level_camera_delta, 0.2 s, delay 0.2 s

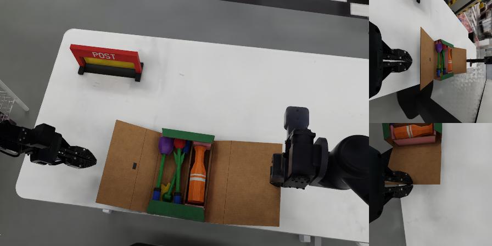R 253 821 163, 13 99 -3, 98 -13 -15, 3. L -266 869 230, 70 71 -9, -13 0 -99, 0. Camera 926, 0 93 37, 100 0 0

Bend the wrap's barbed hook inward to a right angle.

R495500501496497467514 L500500500
